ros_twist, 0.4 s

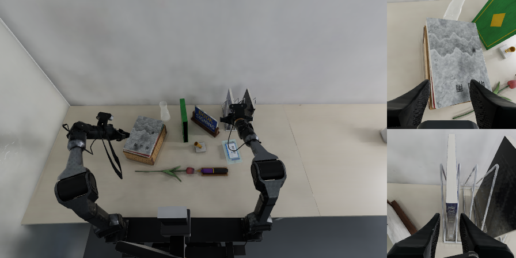R 533 -258 170, 81 4 -58, 4 -100 -1, 27. L 398 301 203, 41 -47 -78, -40 -86 30, 55. Camera -100 -24 1043, 53 -2 -85, -2 -100 1

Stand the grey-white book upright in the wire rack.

right_twist: {linear: {x: 0.000, y: 0.002, z: 0.003}, angular: {x: 0.01, y: 0.01, z: -0.01}}
right_gripper: {position: 0.028}
left_twist: {linear: {x: 0.000, y: 0.000, z: 0.000}, angular: {x: 0.00, y: 0.00, z: 0.00}}
left_gripper: {position: 0.056}
